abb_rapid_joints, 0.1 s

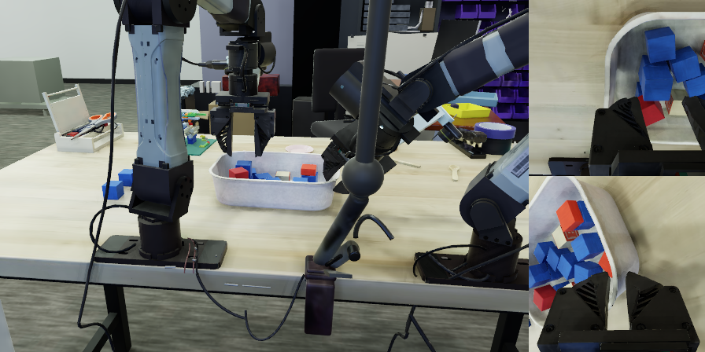R joints 64 59 27 -20 24 94, 193 -28 58, 62 32 -72, -40 -66 -64, 17. L joints -19 94 76 -73 -1 -19, 272 158 95, -1 1 -100, 2 -100 -1, 46. Camera -547 22 349, 93 10 -36, 11 -99 0
T_ROB_R: MoveAbsJ [64.2,58.8,27.1,-20.3,24.4,94.2], vmax, fine, tool0;
T_ROB_R: g_MoveTo 16.6;
T_ROB_L: MoveAbsJ [-18.6,93.8,75.9,-72.7,-0.6,-19.4], vmax, fine, tool0;
T_ROB_L: g_MoveTo 46.0;

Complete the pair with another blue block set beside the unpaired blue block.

T_ROB_R: g_MoveTo 15.8;
T_ROB_L: MoveAbsJ [-18.6,93.7,74.7,-71.6,-0.2,-19.2], vmax, fine, tool0;
T_ROB_L: g_MoveTo 45.4;
